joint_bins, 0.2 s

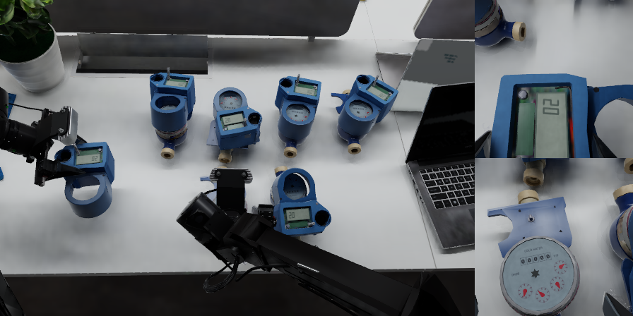R joints 58 102 78 -40 34 49, 309 -8 118, 64 -1 -77, 0 -100 1, 88. L joints 19 117 107 -84 44 101, 402 308 144, 12 -69 -72, -98 -18 0, 69. Camera -1 0 871, 50 -2 -87, 3 -100 4

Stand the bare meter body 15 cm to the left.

124 136 120 147 124 123 255 128 128 128 128 128 128 141
